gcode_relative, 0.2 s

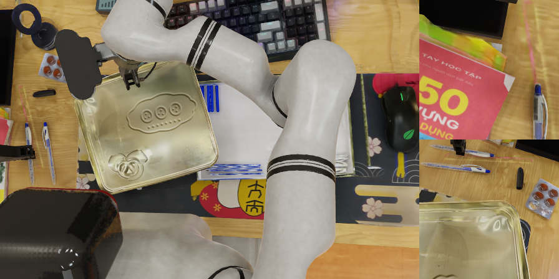R 336 75 113, 3 40 -91, 95 28 15, 2. L 178 332 11, 0 0 -100, 16 -99 0, 8. Camera 141 -208 854, 8 16 -98, 1 -99 -16

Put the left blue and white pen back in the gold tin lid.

T1 G91 G1 X-18.5 Y17.7 Z-30.4 A3.4 B5.9 C-8.5 S0.0
T2 G91 G1 X-0.3 Y-0.1 Z5.8 A0.3 B0.0 C0.2 S0.0
